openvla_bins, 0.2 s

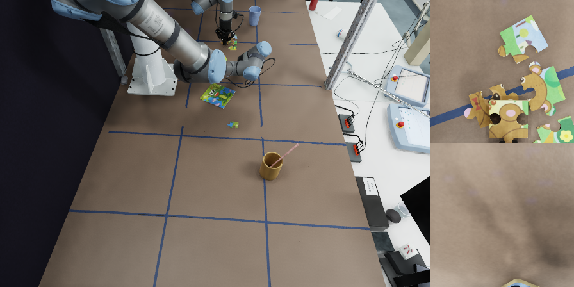R 95 -444 1506, -50 8 86, -65 63 -43, 0. L 63 -654 1645, 0 57 82, 91 33 -24, 10. Camera 1004, 0 -57 -82

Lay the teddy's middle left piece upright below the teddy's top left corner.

128 128 128 128 128 128 1 128 112 139 128 114 108 0
